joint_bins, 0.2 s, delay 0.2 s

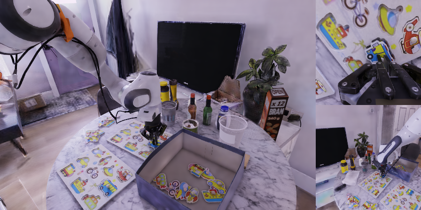R joints 25 48 -21 -103 27 147 101, 630 44 33, -1 0 -100, 91 -42 -1, 11. Camera 147 -421 599, 66 58 -48, 64 -77 -6

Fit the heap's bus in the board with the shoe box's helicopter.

128 128 128 128 128 128 128 1
